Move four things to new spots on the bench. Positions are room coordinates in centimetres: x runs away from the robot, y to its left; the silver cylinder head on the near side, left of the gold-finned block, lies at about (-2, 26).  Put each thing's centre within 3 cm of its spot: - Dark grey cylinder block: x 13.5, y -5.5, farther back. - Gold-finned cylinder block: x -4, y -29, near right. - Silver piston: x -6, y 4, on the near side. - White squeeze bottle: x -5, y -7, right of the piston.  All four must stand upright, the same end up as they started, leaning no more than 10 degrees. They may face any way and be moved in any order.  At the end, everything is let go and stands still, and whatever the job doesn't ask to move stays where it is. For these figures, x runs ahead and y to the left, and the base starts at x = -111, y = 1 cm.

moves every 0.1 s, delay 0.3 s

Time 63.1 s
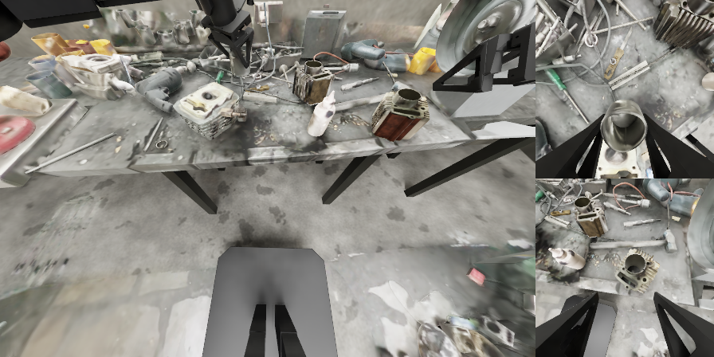C560 R589534326485577563597500524079e645509238 L482546372519595524577500437051e418489305

L531518466498504501490
L530520465498504501490
L529521464498504501490
L529523463497505501490
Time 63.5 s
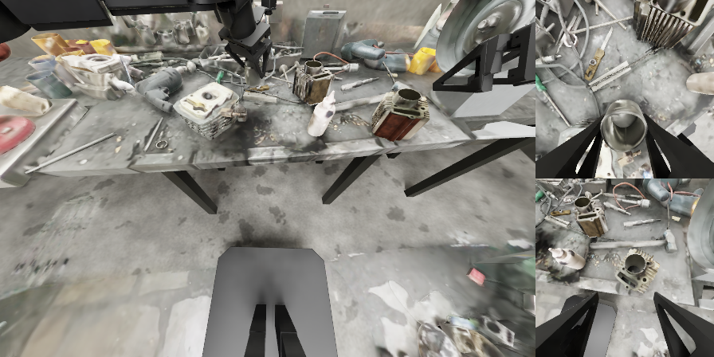C560 R589534326485577563597500524079e645509238 L493548363519595525578501437051e421489306

L529525462496505501490
L527527464497504501490
L526528466497504500490e514522510
L517523474497504501490e509520508
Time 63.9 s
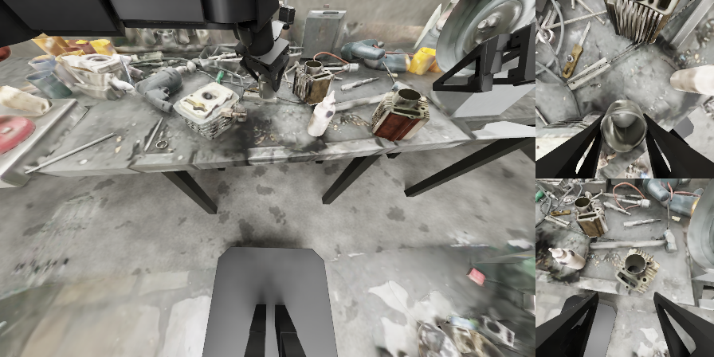C560 R589534326485577563597500524079e645509238 L502552353519595525577502437051e425490308

L512525482498503500490
L508522489
L508526488498502500490
L507523488498503500490
